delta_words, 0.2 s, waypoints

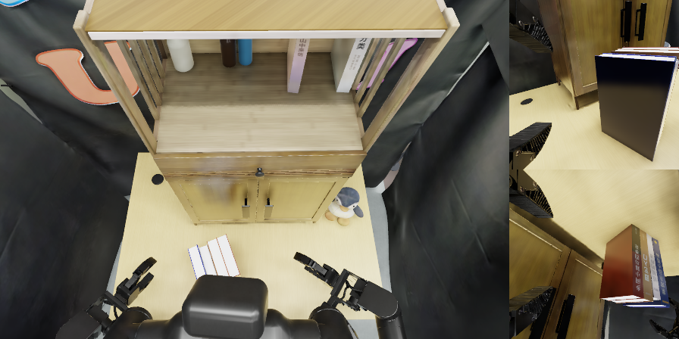R 177 1174 186, -68 51 52, -47 -85 22, 105. L -352 1179 167, 48 46 75, -29 89 -36, 105. Camera 1408, 1 90 43, 100 -1 0

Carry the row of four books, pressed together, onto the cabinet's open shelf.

R left 54 up 8 near 3 tipaway 12 ccw 17 tipright 3 L right 29 up 8 near 7 tipaway 10 cw 9 tipleft 10
